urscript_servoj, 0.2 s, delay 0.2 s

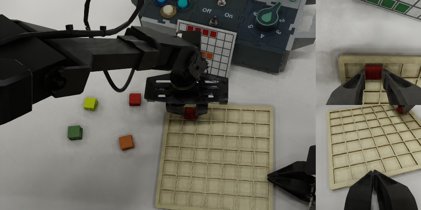R joints 9 43 67 -54 -67 -21, 190 -93 18, 23 81 -54, 96 -28 -1, 0. L joints -35 31 18 1 40 -34, 323 65 20, 0 0 -100, -5 -100 0, 22. Camera 0 4 729, 42 16 -89, 7 -99 -14
servoj([0.1618, 0.7554, 1.1766, -0.9366, -1.1698, -0.3608]) # right
rq_move(255) # right
servoj([-0.6137, 0.5393, 0.3225, 0.0184, 0.6922, -0.5863]) # left
rq_move(174) # left

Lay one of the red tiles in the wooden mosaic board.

servoj([0.1697, 0.7559, 1.1728, -0.9274, -1.1575, -0.3584]) # right
servoj([-0.6146, 0.5422, 0.3164, 0.0187, 0.6969, -0.5887]) # left
rq_move(118) # left
